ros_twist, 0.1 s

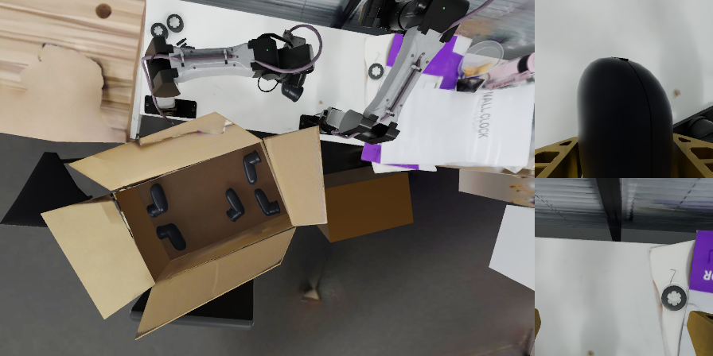R 274 -355 288, 45 1 -90, 0 -100 -1, 94. L 136 -134 156, 21 -37 -90, -24 -92 32, 50. Camera -115 -35 942, -13 -7 -99, 11 -99 6

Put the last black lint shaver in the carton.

right_twist: {linear: {x: 0.000, y: 0.000, z: 0.000}, angular: {x: 0.00, y: 0.00, z: 0.00}}
right_gripper: {position: 0.094}
left_twist: {linear: {x: -0.141, y: 0.118, z: 0.132}, angular: {x: -0.01, y: -0.24, z: -0.57}}
left_gripper: {position: 0.010}
